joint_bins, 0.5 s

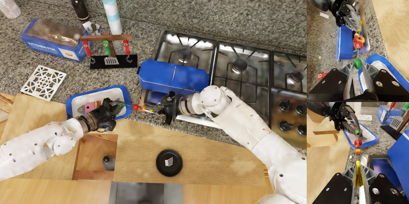R joints 14 -40 -30 -88 69 9 45, 472 -49 59, 10 74 -67, 99 -13 0, 11. L joints -32 -19 54 -122 -7 4 -3, 486 100 81, 64 -59 -49, -48 20 -85, 18. Camera 174 -56 849, 40 2 -92, 5 -100 0

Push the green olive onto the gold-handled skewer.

128 128 128 128 128 128 128 0 132 122 126 126 125 134 133 16
